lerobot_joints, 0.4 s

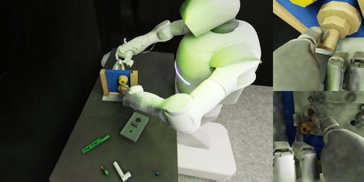R joints 70 -29 6 52 -43 37 -9, 511 -76 80, -43 76 -48, -70 5 71, 34, tips -52 -68 200, -49 -110 198, -29 -73 101, -9 -76 96, 11 -84 87. L joints 80 -40 -17 85 44 -23 -15, 492 21 82, 37 -92 -12, -15 6 -99, 16, tips -42 85 192, -44 113 194, -23 80 98, -2 81 92, 15 86 84. Camera 364 727 826, 4 -70 -72, -100 -5 0
{"right_j1.pos": 70.3, "right_j2.pos": -29.0, "right_j3.pos": 6.2, "right_j4.pos": 51.8, "right_j5.pos": -42.5, "right_j6.pos": 36.9, "right_j7.pos": -9.2, "right_grip.pos": 37, "right_thumb_x.pos": -52.4, "right_thumb_y.pos": -68.3, "right_thumb_z.pos": 199.7, "right_index_x.pos": -48.9, "right_index_y.pos": -109.8, "right_index_z.pos": 198.1, "right_middle_x.pos": -29.1, "right_middle_y.pos": -73.4, "right_middle_z.pos": 100.8, "right_ring_x.pos": -8.9, "right_ring_y.pos": -76.5, "right_ring_z.pos": 95.9, "right_little_x.pos": 10.6, "right_little_y.pos": -84.5, "right_little_z.pos": 87.0, "left_j1.pos": 80.2, "left_j2.pos": -39.6, "left_j3.pos": -17.2, "left_j4.pos": 85.2, "left_j5.pos": 43.7, "left_j6.pos": -23.1, "left_j7.pos": -15.0, "left_grip.pos": 17, "left_thumb_x.pos": -41.6, "left_thumb_y.pos": 84.5, "left_thumb_z.pos": 192.3, "left_index_x.pos": -44.1, "left_index_y.pos": 112.8, "left_index_z.pos": 194.2, "left_middle_x.pos": -23.1, "left_middle_y.pos": 79.9, "left_middle_z.pos": 98.1, "left_ring_x.pos": -2.3, "left_ring_y.pos": 81.1, "left_ring_z.pos": 92.4, "left_little_x.pos": 14.9, "left_little_y.pos": 85.8, "left_little_z.pos": 84.0}

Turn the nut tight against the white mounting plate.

{"right_j1.pos": 69.0, "right_j2.pos": -35.0, "right_j3.pos": 4.0, "right_j4.pos": 62.3, "right_j5.pos": -51.2, "right_j6.pos": 23.8, "right_j7.pos": -0.5, "right_grip.pos": 40, "right_thumb_x.pos": -52.4, "right_thumb_y.pos": -68.4, "right_thumb_z.pos": 199.7, "right_index_x.pos": -48.5, "right_index_y.pos": -108.9, "right_index_z.pos": 197.9, "right_middle_x.pos": -29.1, "right_middle_y.pos": -73.4, "right_middle_z.pos": 100.7, "right_ring_x.pos": -8.9, "right_ring_y.pos": -76.5, "right_ring_z.pos": 95.9, "right_little_x.pos": 10.5, "right_little_y.pos": -84.5, "right_little_z.pos": 87.0, "left_j1.pos": 80.2, "left_j2.pos": -39.6, "left_j3.pos": -17.2, "left_j4.pos": 85.2, "left_j5.pos": 43.7, "left_j6.pos": -23.1, "left_j7.pos": -15.0, "left_grip.pos": 0, "left_thumb_x.pos": -41.7, "left_thumb_y.pos": 84.2, "left_thumb_z.pos": 192.5, "left_index_x.pos": -44.1, "left_index_y.pos": 112.7, "left_index_z.pos": 194.2, "left_middle_x.pos": -23.1, "left_middle_y.pos": 80.0, "left_middle_z.pos": 98.0, "left_ring_x.pos": -2.3, "left_ring_y.pos": 81.1, "left_ring_z.pos": 92.4, "left_little_x.pos": 14.9, "left_little_y.pos": 85.8, "left_little_z.pos": 84.0}
